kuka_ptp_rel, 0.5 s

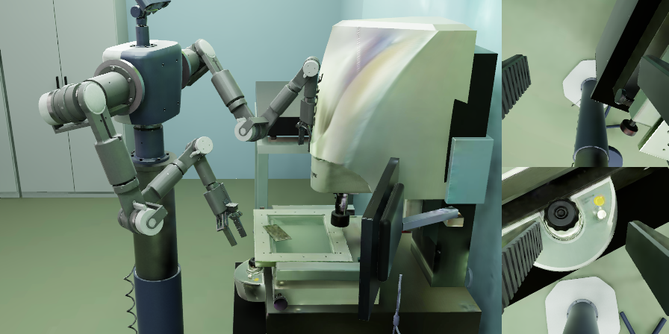R joints -74 94 29 -107 -15 106 63, 357 -65 263, 49 -5 -87, -12 -99 -1, 60. L joints -130 -104 88 -104 22 145 -32, 452 425 444, -5 1 -100, 67 -74 -4, 75. Camera 991 -1675 1152, -32 88 -34, 94 34 0

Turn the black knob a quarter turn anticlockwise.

R: PTP_REL {A1 -3.42, A2 0.07, A3 -10.24, A4 6.92, A5 -11.65, A6 -11.39, A7 14.92}
R: GRIP(63.9)
